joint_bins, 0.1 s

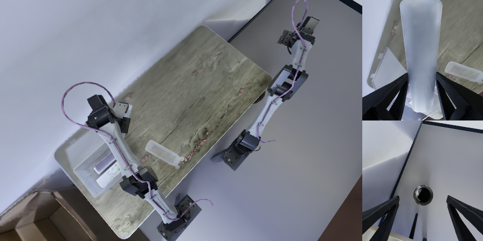R joints -74 148 139 -40 0 0, 178 -858 123, 18 -63 -76, -96 -27 0, 88. L joints -13 138 143 -86 3 43, 480 110 164, 14 -8 -99, -83 -56 -7, 51. Camera 137 68 990, 18 -19 -96, -72 -69 0

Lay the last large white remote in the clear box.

128 128 128 128 128 128 249 131 127 128 126 128 134 104
